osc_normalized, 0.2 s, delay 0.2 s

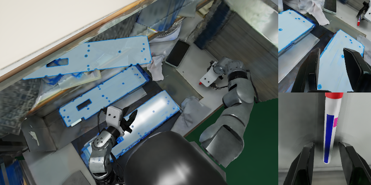R 167 -485 13, 11 -29 -95, 99 9 8, 31. L 239 -39 132, 27 -88 -38, -86 -40 32, 32. Camera 118 19 718, 26 -20 -94, -62 -79 0

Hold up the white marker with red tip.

[0.007, -0.001, -0.002, 0.000, 0.007, 0.001, 1.00, 0.000, 0.000, 0.000, 0.000, 0.000, 0.000, 0.21]
